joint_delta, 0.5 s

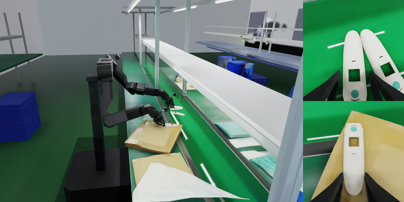R joints -4 25 6 -102 -22 -18 63, 438 -330 65, 64 -9 -77, -13 -99 1, 36. L joints 39 -13 -28 49 26 -6 -41, 635 179 10, 62 -20 -76, -30 -95 1, 52. Camera 139 -1820 810, 13 93 -34, 99 -13 0

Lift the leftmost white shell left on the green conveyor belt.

R499500500500494500500510 L502497496496503495499479
